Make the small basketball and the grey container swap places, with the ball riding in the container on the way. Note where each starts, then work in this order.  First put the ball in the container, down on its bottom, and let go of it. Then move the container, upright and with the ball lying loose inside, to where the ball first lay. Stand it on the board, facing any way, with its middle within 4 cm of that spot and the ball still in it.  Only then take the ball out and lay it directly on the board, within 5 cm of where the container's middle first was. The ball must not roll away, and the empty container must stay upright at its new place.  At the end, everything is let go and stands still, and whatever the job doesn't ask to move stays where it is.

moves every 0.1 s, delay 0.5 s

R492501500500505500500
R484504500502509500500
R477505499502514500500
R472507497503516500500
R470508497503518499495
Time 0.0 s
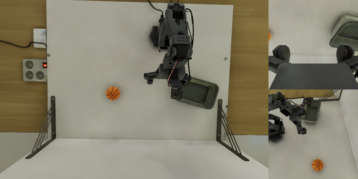C594 R530659240495586450400497505099

R469508498503518498495
R467507498502518499494
R465508497503518498495
R464509497503517498494
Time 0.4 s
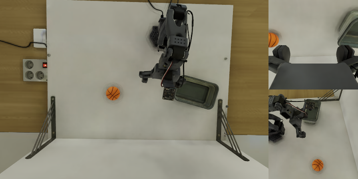C594 R522661239487588453402497521099

R466508498503515498500
R476506499502511498500
R480505498501508499500
R481505498501507499500
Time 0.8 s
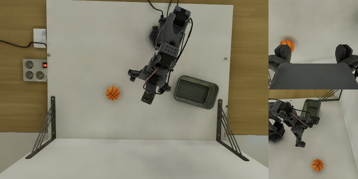C594 R509664238478590461411498545094

R482505500501506499500
R486504500501505499500
R488502499501504499500
R491502499501503499500
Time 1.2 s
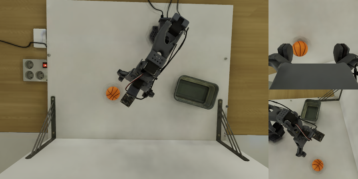C594 R498666237475591467419499559090

R493503500501503499500
R493503501501503499500
R492503501
R493502501501503499500
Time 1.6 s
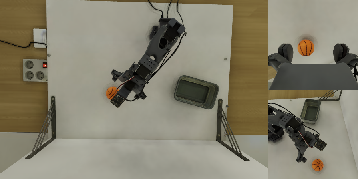C594 R492667236473591470424499565090

R496502501
R499502501
R501502502
R500502502
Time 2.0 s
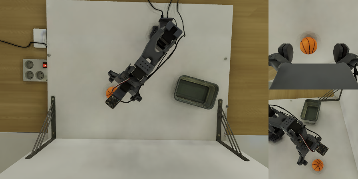C594 R489668236472591471426499567090

R500502502
R501502502
R501501502
R500501502
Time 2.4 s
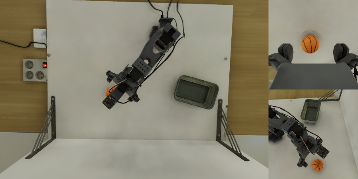C594 R488668235472592471427499568090

R500501502
R501502502
R501501502
R500501502
R500501502
R494502498
R488502495501502500500
R481511491502503498500
R477519488504503496500
R485517494504502496500
R493520499504501496500
R498525500506501495500
R499519501504500496500
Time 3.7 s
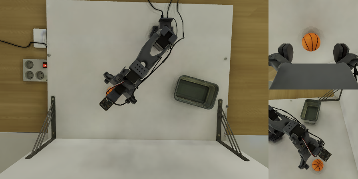C594 R483669232471591472429499570090

R500513502503500498500
R500512502
R500509502501500499460
R500504502501500499460
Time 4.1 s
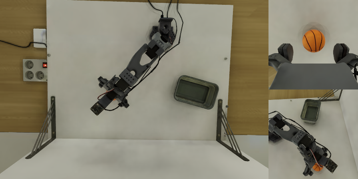C594 R479677230476594478430499572090

R499501501500500500460
R500502502500500500468
R500502502500500500483
R500501501501500500488
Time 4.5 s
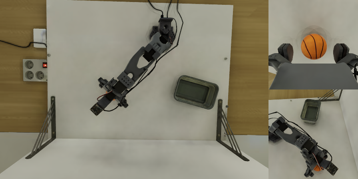C594 R479681230478595480430499572087

R500493501500500500488
R500486501499500501488
R500482501498500502490
R499481501498500502490
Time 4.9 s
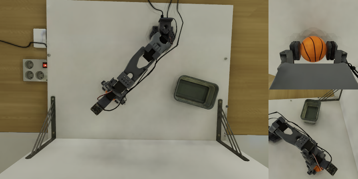C594 R479681230477595479430499572057

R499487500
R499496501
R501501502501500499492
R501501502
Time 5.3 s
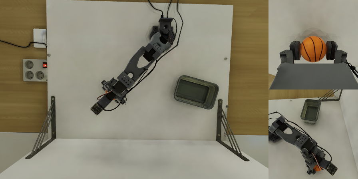C594 R479679231478595480430499572057

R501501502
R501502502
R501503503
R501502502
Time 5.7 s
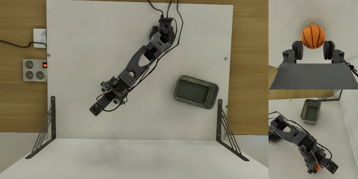C594 R478673230474593476430499572046

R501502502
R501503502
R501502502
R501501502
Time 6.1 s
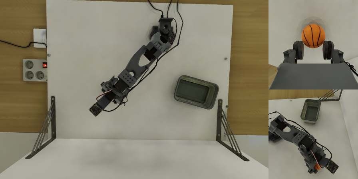C594 R478673230474593476430499572045

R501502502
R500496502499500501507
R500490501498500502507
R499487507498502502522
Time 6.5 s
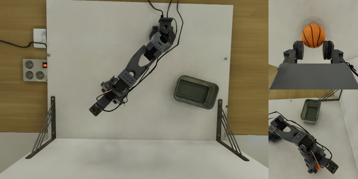C594 R478673230474594476430499572045

R496483511496504504519
R494490517498506502528
R495499518500506500521
R495502515500505500514
R496501512500504500507
R497500510500503500500
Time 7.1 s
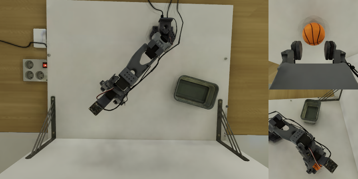C594 R478669232471592474432499573060

R498501508500503500500
R497501507500502500506
R497500508500503500505
R497500508500503500505
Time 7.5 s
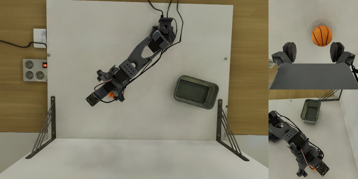C594 R476669238470592477438499578080

R498500507
R498501504
hold
hold
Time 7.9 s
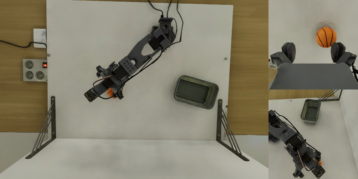C594 R476669241469593478441499580083

hold
R503501495500498500500
R506502490501496499500
R511504479502491498500
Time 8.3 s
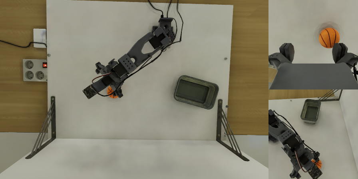C594 R475669242469593479442499582086

R515507472504488496500
R512506480504491497500
R507513490504495497500
R505518495504497496500
R505518496504498496500
